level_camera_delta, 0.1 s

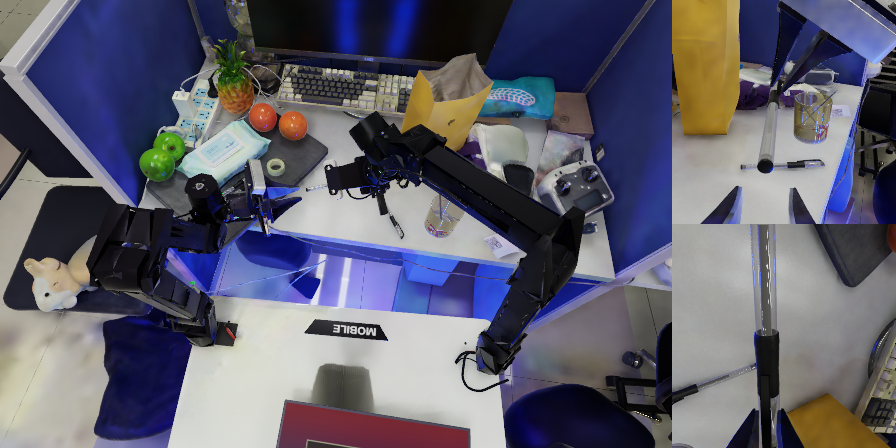R 72 705 494, -19 88 44, -22 -48 85, 9. L -80 721 460, 97 1 25, 25 -3 -97, 23. Camera 894, 1 88 47, 100 -1 0

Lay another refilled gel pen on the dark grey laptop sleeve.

R499497501501501501491 L501496501502501500501
